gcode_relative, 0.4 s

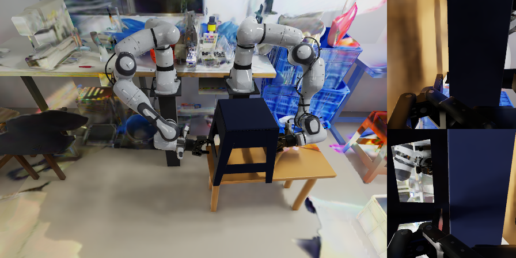R -421 -358 -204, -2 98 -22, 1 -22 -98, 88. L -426 -23 -203, 2 -98 -22, 0 -22 98, 88. Camera -1305 118 750, 74 -3 -67, -4 -100 0

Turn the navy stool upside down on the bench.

T1 G91 G1 X-0.8 Y22.3 Z-4.4 A1.5 B-0.1 C-0.2 S87.8
T2 G91 G1 X0.0 Y-21.6 Z-4.9 A-1.1 B0.1 C-0.1 S87.8
